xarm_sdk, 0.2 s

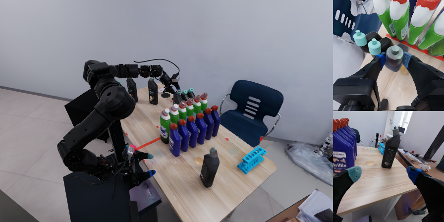R 71 -246 164, 91 -41 3, -40 -88 25, 93. L 461 97 227, 49 -51 -71, -85 -45 -26, 31. Camera -120 -639 784, 44 66 -60, 83 -55 0
right.set_servo_cartesian([70.6, -246.3, 164.3, 82.8, -75.2, 72.8])
right.set_gripper_position(839)
left.set_servo_cartesian([461.4, 96.5, 227.2, -159.6, -41.1, -75.7])
left.set_gripper_position(285)

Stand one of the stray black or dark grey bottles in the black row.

right.set_gripper_position(850)
left.set_servo_cartesian([461.8, 100.0, 220.3, -160.4, -41.0, -74.6])
left.set_gripper_position(0)
